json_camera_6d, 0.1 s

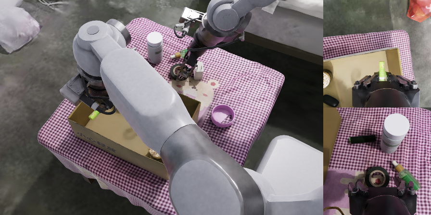R 63 -120 1069, -32 40 86, 30 -82 49, 75. L -167 5 874, -19 38 91, -78 -62 9, 14. Camera 869, 0 -51 -86
{"right": {"position": [0.063, -0.120, 1.069], "rotation": [-0.898, -0.415, -0.146, 0.299, -0.819, 0.490], "gripper": 0.075}, "left": {"position": [-0.167, 0.005, 0.874], "rotation": [-0.593, 0.691, -0.413, -0.783, -0.615, 0.093], "gripper": 0.014}}

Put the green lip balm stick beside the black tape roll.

{"right": {"position": [0.063, -0.127, 1.060], "rotation": [-0.899, -0.412, -0.148, 0.293, -0.818, 0.495], "gripper": 0.077}, "left": {"position": [-0.152, -0.024, 0.857], "rotation": [-0.620, 0.674, -0.402, -0.760, -0.643, 0.094], "gripper": 0.000}}
